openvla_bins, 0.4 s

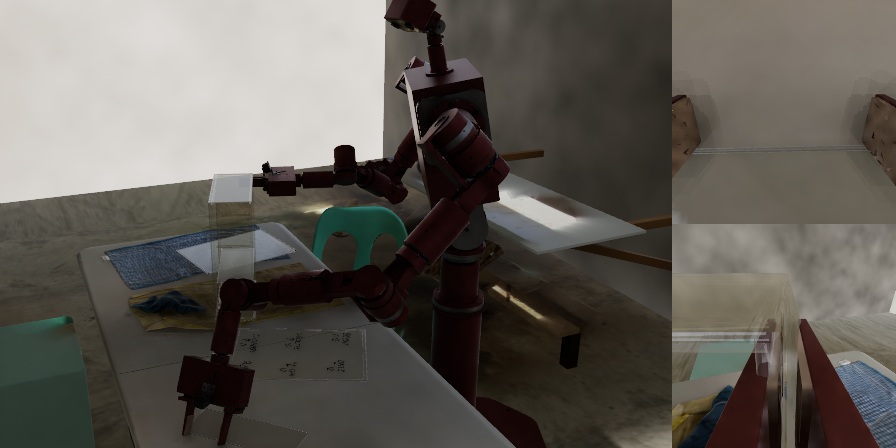R -253 -114 2200, -100 4 -8, -8 -34 94, 3. L -260 414 1590, -19 98 -10, -92 -14 38, 73. Base. Head 22 60. Camera 951, 0 -94 -34

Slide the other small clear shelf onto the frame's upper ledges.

128 128 128 128 128 128 0 136 122 144 128 154 137 255 128 128 128 128 128
